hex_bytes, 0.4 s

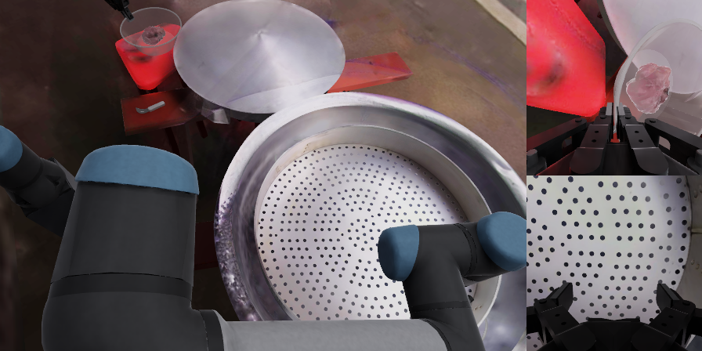R 328 715 136, 0 100 0, 53 0 -85, 84. L -433 664 946, 37 89 -26, 73 -46 -51, 3. Camera 864, 0 88 48, 100 0 0

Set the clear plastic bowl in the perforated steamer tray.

8018007FC800800800012705D639DC800800800FE7
